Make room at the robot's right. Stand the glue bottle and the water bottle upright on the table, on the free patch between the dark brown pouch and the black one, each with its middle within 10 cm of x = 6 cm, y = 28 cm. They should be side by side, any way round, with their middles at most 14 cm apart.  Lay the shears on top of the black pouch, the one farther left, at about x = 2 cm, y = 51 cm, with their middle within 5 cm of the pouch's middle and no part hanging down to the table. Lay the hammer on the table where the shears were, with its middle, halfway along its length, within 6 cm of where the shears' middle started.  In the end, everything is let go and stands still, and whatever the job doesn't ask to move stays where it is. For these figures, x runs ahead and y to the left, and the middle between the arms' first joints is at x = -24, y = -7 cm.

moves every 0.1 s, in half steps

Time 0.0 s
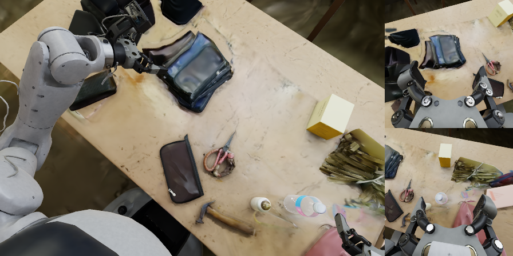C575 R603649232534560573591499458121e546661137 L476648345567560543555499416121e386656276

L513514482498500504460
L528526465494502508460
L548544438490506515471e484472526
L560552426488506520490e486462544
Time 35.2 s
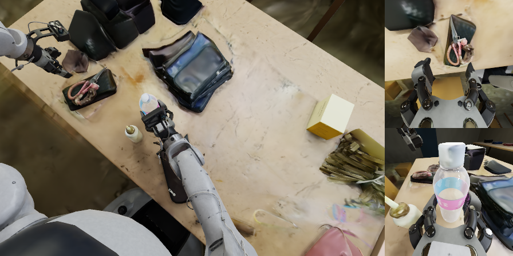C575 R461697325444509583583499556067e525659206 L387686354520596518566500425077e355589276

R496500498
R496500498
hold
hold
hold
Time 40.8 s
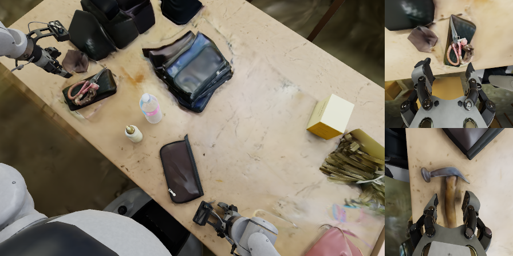C575 R523722229470594516547500588062e571638150 L387686354520596518566500425077e355589276

R500500500500500500460
R500500500500500500460
R500500500500500500460
R500500500500500500478
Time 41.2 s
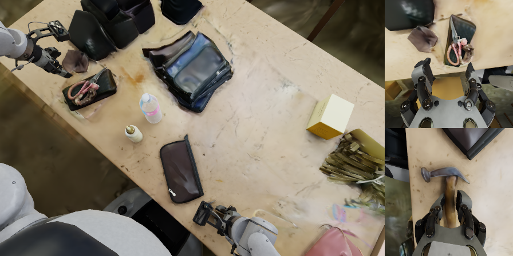C575 R523722229470594516547500588028e571638150 L387686354520596518566500425077e355589276

R500500500500500500482
R500500500500500500482
R500500500500500500482
R500484500
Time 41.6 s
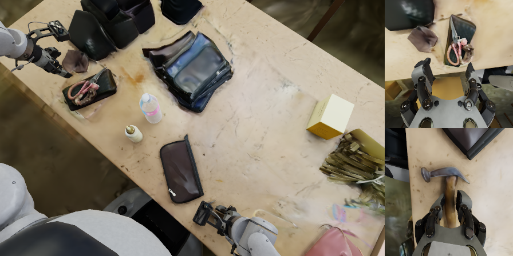C575 R523722229470594516547500588028e571638150 L387686354520596518566500425077e355589276

R500470500
R501448504
R504434507
R504434507
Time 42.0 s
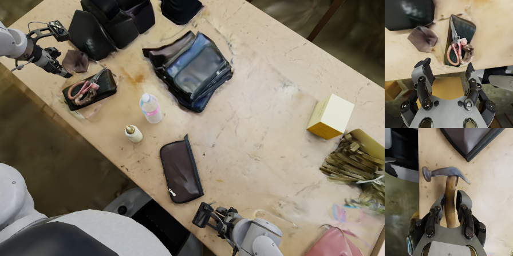C575 R523713228469594515547501588027e572635149 L387686354520596518566500425077e355589276

R504442507
R504466507
R504484507
R501494504
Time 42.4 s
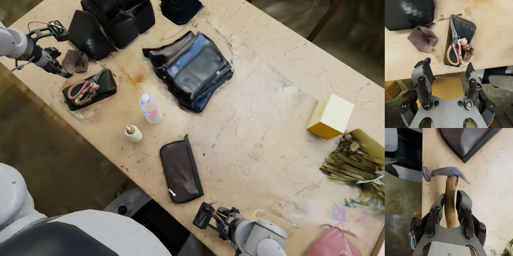C575 R523708229470594515547500589027e573633148 L387686354520596518566500425077e355589276

R501494504
R500494503
R500494503
R500496503
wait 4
R504500524500510500490
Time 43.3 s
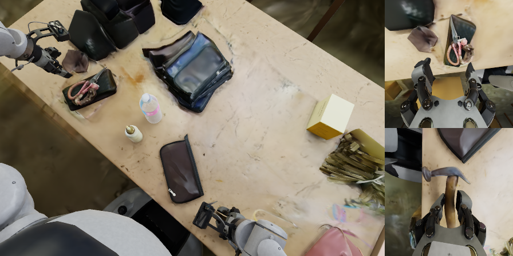C575 R523707230470594516548500588027e573633149 L387686354520596518566500425077e355589276

R506500547500520500490
R509498579501534499490
R509498596500544500490
R507496606501550501490
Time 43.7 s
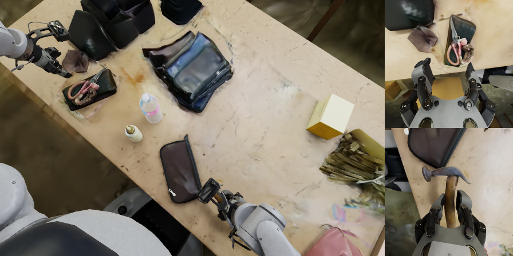C575 R526707245476594523570500571027e572637159 L387686354520596518566500425077e355589276

R507498606503554500490
R506498605501556501490
R502500603501556501490
R503498608500554500490
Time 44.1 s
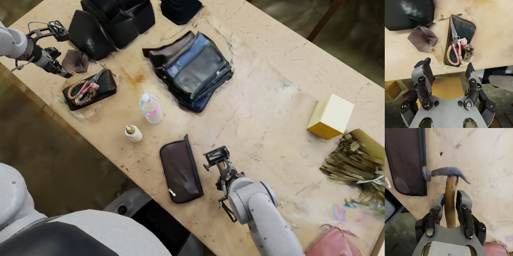C575 R529707266488594532593499536027e568643174 L387686354520596518566500425077e355589276

R502500609500552500490
R502508603501544501490
R502518595501536501490
R501538568500520500490
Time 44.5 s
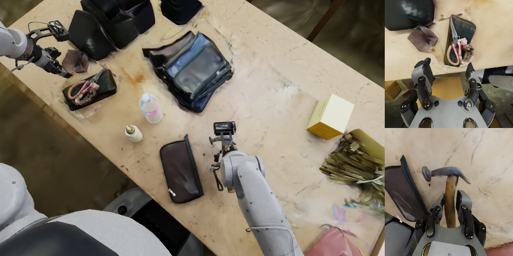C575 R531710285498594534600500507027e560647189 L387686354520596518566500425077e355589276

R499548548
R499554523
R498552507
R497540500
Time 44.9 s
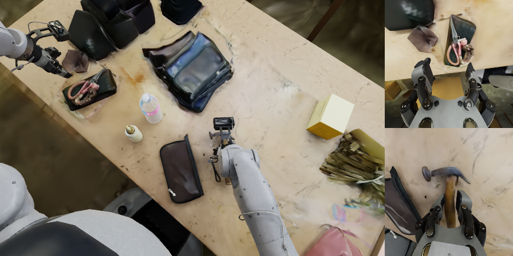C575 R531719290498594534600500506027e555649194 L387686354520596518566500425077e355589276

R497530500
R497514500
R499506499
hold
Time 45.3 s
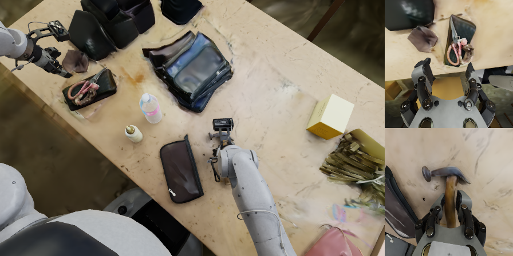C575 R531721290498594534600500506027e554650194 L387686354520596518566500425077e355589276

hold
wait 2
R499502499500500500535
R500500500500500500535
R500500500500500500528
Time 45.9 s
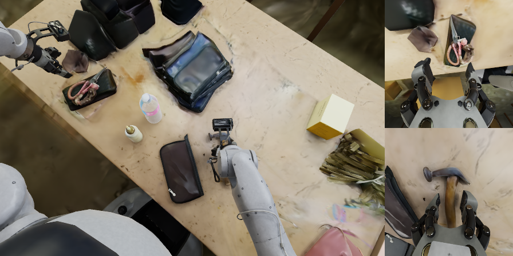C575 R530721290498594534600500506056e554650194 L387686354520596518566500425077e355589276

R501498499500500500510
R501482499
R501468499
R503444500503502500500
